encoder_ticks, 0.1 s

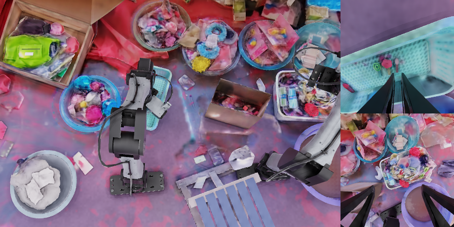R joints -39 78 98 -84 -7 -11, 233 -399 304, 42 -18 -89, -43 -90 -2, 98. L joints -10 102 65 -54 0 119, 297 188 35, -2 1 -100, -78 63 2, 16. Camera -104 140 1178, 30 -4 -95, -9 -100 1
1610,2934,3166,1093,1971,1923,98,1931,3207,2783,1437,2045,3398,16

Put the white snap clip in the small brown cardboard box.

1610,2934,3166,1093,1971,1923,98,1933,3210,2780,1439,2049,3401,17
